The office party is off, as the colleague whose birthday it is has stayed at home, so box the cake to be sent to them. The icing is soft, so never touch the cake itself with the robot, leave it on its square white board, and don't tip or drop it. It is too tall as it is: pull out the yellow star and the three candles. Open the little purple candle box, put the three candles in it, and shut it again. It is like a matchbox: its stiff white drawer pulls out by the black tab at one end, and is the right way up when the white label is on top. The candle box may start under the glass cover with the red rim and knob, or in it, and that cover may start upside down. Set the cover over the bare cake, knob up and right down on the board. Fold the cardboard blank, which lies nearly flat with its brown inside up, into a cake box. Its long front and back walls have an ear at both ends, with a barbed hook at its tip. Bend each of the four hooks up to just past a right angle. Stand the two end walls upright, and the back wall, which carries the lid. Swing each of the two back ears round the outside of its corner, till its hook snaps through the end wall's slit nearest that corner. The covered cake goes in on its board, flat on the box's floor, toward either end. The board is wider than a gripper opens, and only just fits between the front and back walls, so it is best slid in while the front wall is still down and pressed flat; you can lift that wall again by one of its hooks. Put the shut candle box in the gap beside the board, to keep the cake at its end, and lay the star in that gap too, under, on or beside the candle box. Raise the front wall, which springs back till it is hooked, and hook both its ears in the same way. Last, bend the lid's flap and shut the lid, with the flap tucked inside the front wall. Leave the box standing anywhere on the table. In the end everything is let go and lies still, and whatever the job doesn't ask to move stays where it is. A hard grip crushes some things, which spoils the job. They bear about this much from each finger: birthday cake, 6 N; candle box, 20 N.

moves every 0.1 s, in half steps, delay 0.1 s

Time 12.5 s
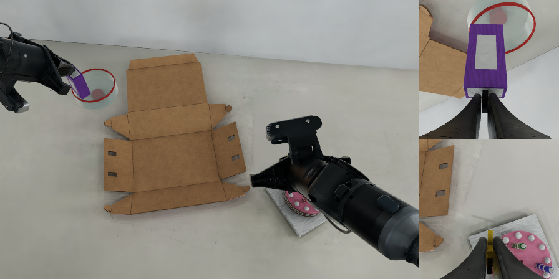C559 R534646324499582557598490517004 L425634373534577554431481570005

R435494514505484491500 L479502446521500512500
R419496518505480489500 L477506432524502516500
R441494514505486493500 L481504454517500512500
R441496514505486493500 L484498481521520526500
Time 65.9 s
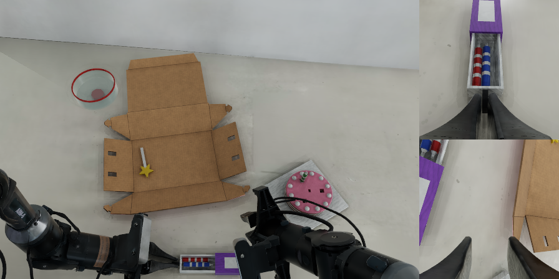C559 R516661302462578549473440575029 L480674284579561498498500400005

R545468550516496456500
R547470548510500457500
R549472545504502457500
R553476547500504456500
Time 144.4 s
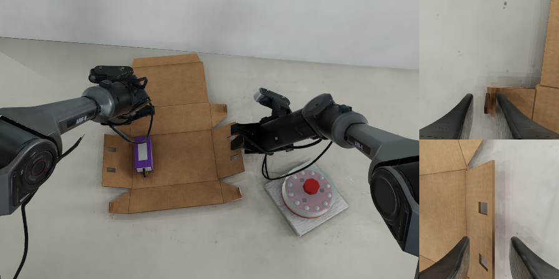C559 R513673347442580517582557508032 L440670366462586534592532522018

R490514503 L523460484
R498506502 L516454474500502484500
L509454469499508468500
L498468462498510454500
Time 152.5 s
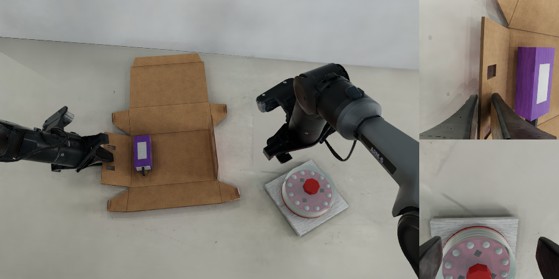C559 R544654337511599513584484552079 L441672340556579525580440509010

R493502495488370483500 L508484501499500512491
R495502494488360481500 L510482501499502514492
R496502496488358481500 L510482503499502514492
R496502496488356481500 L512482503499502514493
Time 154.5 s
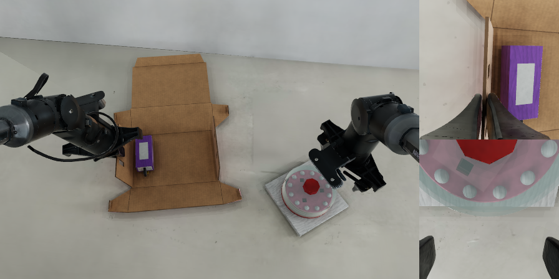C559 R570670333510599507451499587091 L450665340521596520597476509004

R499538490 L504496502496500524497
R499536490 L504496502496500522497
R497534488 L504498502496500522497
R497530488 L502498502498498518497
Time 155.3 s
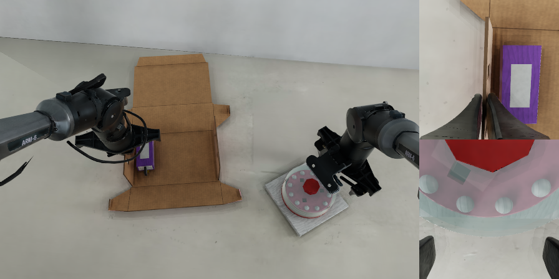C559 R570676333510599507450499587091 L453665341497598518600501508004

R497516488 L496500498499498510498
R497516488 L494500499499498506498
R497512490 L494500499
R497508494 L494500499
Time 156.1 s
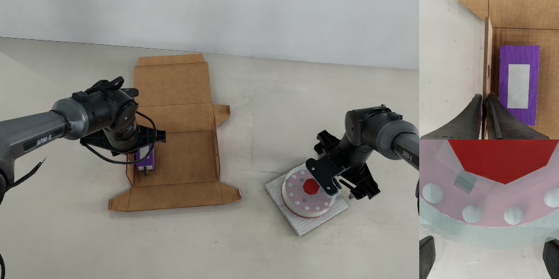C559 R570678331510599505451501587091 L454665341491598518599508508003

L496500500
hold
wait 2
R494500497500504500500 L500500498500498498518
R487502493 L500500498500498498518
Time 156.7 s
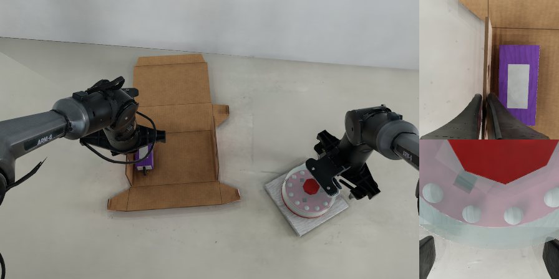C559 R570678331510599505451501587091 L454665341490598517599509507005

R479502490 L500500500500500498513
R475502488 L504498504
R463500490502488502500 L504498504
R451496491502474502500 L504498504
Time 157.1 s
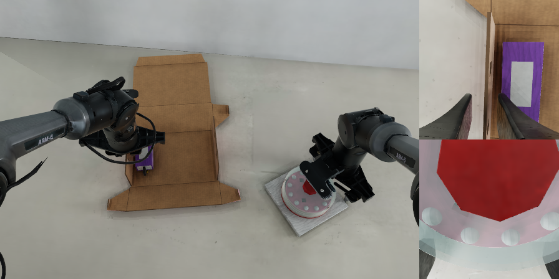C559 R567679330511599505451501587091 L453665341489598516599510508020

R438496484500468502500 L504482500
R432496479498466502500 L506468495
R435498468498474502500 L507454491
R438498462498480502500 L509444491
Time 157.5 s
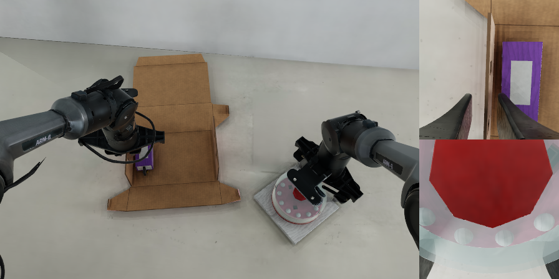C559 R558678329510599508439500579091 L453664340490598516599509508020

R443498455498490502500 L507444507518498496513
R447498451498498500500 L508444521531498493513
R451498449498510502500 L505452536541498488507
R453500446498516504500 L505460548547498485500
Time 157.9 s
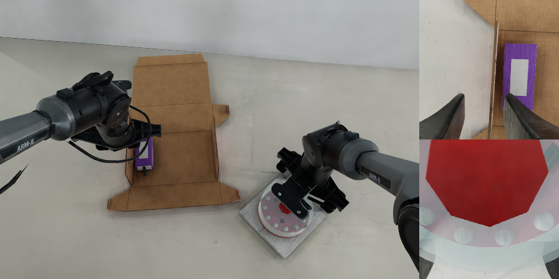C559 R550678323509599508434500575091 L453656341491597524599507510032

R455500446496522504500 L504464558546498481514
R457498446496526504500 L502466562546496479514
R454498444497530506500 L501466568546496475520
R454498442497534506500 L499466570544496474514
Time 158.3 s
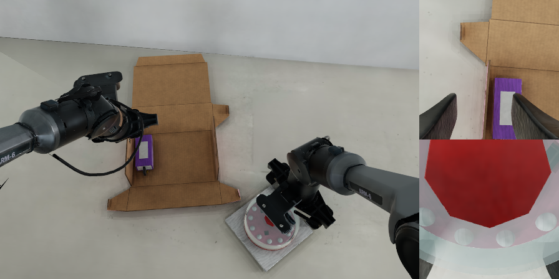C559 R543679316509599506441500581091 L452652348498589545599496512048

R450496445497536506500 L499468574541498470507
R449496447497538508500 L499470576539500466500
R447496449497540508500 L502474578535502462514
R445496451497540508500 L504480578530504459514
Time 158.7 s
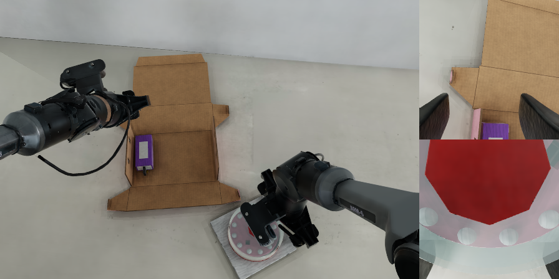C559 R536679308508600504456500590091 L451649360509577564597478512061

R443496455497540508500 L504490578526506457520
R442494457499538508500 L506494578522508456513
R440494462499534508500 L507498576516512454507
R436492466499532508500 L511498575513516452500
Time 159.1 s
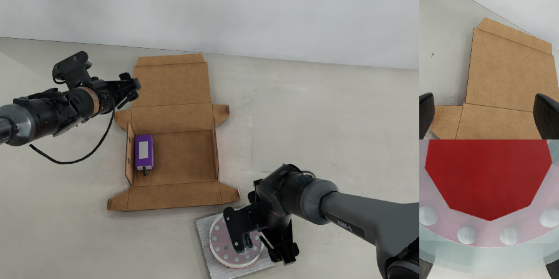C559 R528679301507600502474500597091 L449650372525565572590456508083

R433492472499528508500 L515504569509520453500
R432492479499522508500 L516510563506520455500
R447492491499516508500 L514502543503516470500
R451494495499510506500 L515506531501516472500
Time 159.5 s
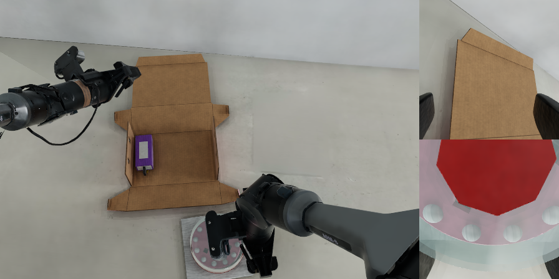C559 R520679296505600501487500599091 L449654382545554571577436500083

R451494497499508506500 L515508527499518474500
R449494495501508506500 L514510525499518474500
R459494496501506506500 L510504517500512482500
R466494497501506506500 L511500511500510484500
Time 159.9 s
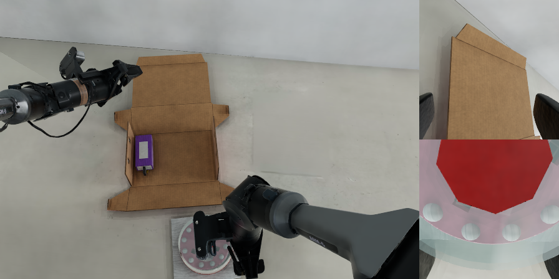C559 R515679295504600500490500599091 L450658386557549566568426497083

R468496501 L513498511501512486500
R466496501 L511498511501512486500
R464494502 L509500509501512486500
R466494499 L509500507501510488500
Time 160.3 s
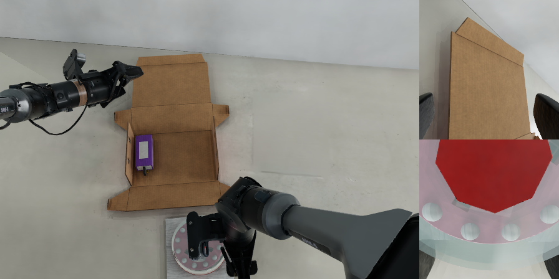C559 R512679295504600501491500600091 L450661387563546562562422496083

R466494499 L509500507499510488500
R470494501 L509498507499508488500
R476494500 L509492505501506492500
R482494502 L506488503504504496500
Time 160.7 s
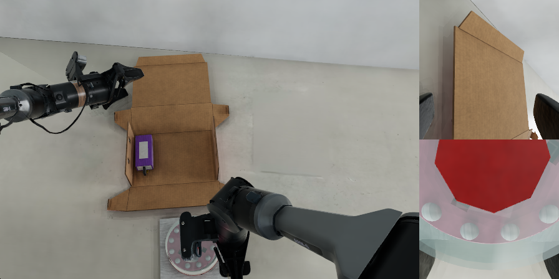C559 R509679295504600501491500600091 L451663387567544559558418496083

R484496502 L507486505504504498500
R484496502 L507486505504504498500
R484494502 L505484506504504498500
R486496501 L504488504
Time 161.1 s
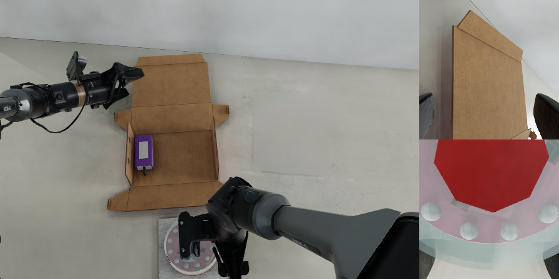C559 R508679295503600500491500600091 L451662388568544559557418495083

R490496501 L502494502
R496498500
hold
hold
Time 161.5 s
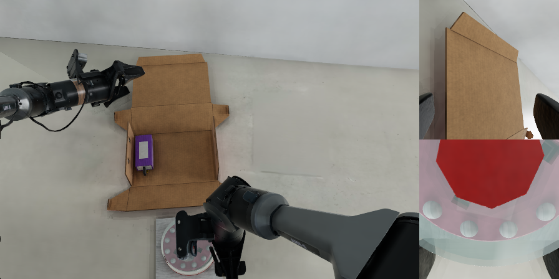C559 R507678295502600500492500600091 L452661388569543558556418493083

hold
R514492503 L513508511
R528484503 L526518522
R521456512497500508500 L533522527
R514432519494500517500 L537522527
R506418523492500521500 L537520525500496500500
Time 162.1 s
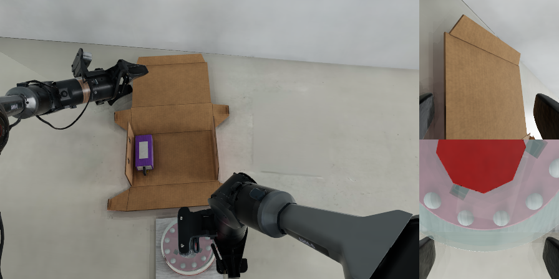C559 R507675296498600500493500600091 L454664391570542558556418492083

R489422533490500523500 L524512518
R476432545490498523500 L513508509
R467440551490498523500 L505502506
R481464534491498515500 L500502504
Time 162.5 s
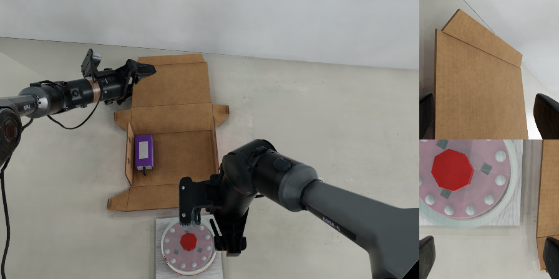C559 R503663303484599497494502600091 L458666393570542559555417493083

R479480534491498515500 L502502504
R472486541489498515500 L502502504
R461484554488500519500
R476488539491500515500
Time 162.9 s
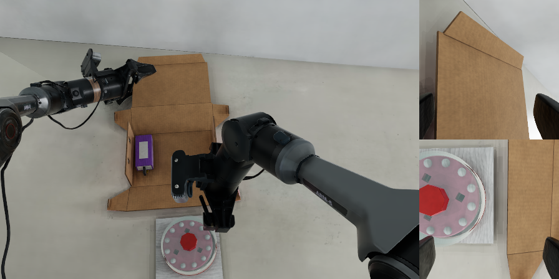C559 R496658310473596494494505600091 L457666394569542559556417494083

R474496539491500515500
R466502544490498517500
R461502552490498519500
R472502541491498515500
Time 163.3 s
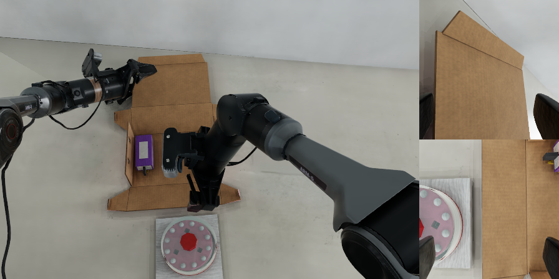C559 R488658318463592491495508600091 L458666394568542559556418494083

R483512530491498513500
R488520521493498511500
R492524519493498511500
R494522517495498509500
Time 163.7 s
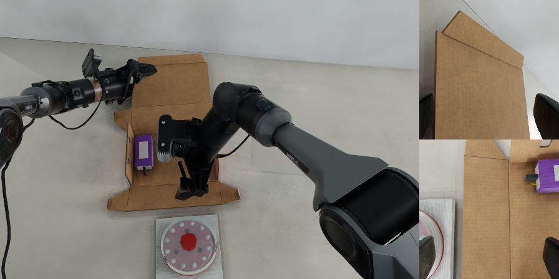C559 R482660324455589487494511599091 L458666394568542559556418494083

R496516517497500508500
R498512516499500506500
R500510516499500506500
R500510516499500506500
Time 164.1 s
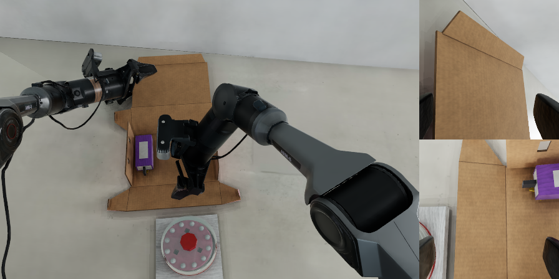C559 R480663325451586485494514599091 L458666394568542559556418494083

R502512516499500506500
R504510516
R505506512
R509502509
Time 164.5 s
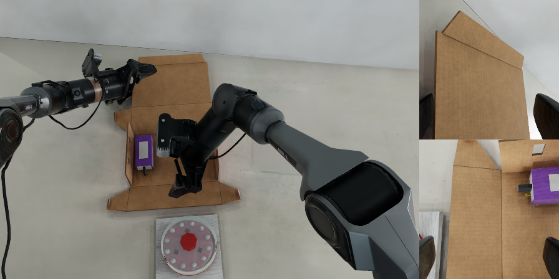C559 R478665327449584484494515599091 L458666394568542559556418494083

R511500507
R511500507
R511502505
R511500505
R509502505
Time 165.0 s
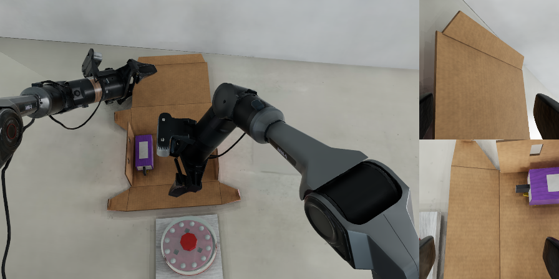C559 R478665327449584484493514599091 L458666394568542559556418494083

R506500501
hold
hold
hold
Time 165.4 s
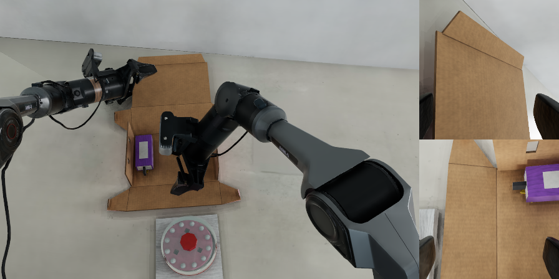C559 R479665328448584485493514599091 L458666394568542559556418494083

R502526498
R502550498
R502548496
R502552496
R500548496502500500500
